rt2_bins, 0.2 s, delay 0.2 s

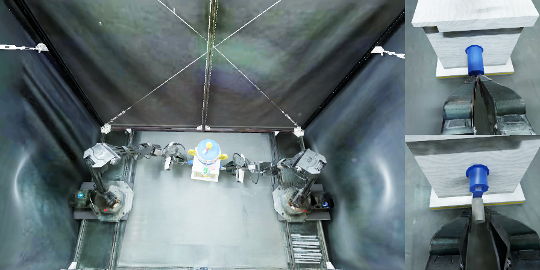R 175 -116 37, 13 85 -51, 99 -16 -1, 14. L 206 101 69, -12 -86 -50, -99 13 0, 0. Camera -230 48 1236, 46 -3 -89, 0 -100 3

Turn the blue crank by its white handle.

0 127 127 130 127 128 128 255 128 128 128 128 128 128 255
